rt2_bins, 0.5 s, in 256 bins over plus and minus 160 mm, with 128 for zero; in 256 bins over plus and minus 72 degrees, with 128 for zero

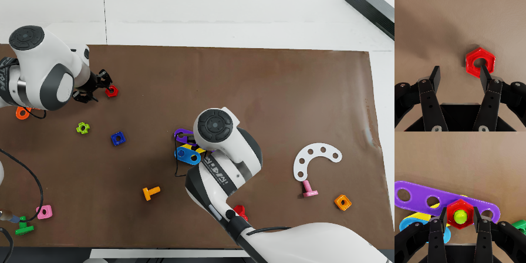R 534 -38 51, 2 -2 -100, -3 -100 2, 44. L 715 365 40, 0 0 -100, 67 -74 0, 59. Camera 459 14 760, 15 -2 -99, 0 -100 2

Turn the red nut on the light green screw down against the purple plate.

0 128 128 127 129 127 24 241 128 128 128 128 128 128 82
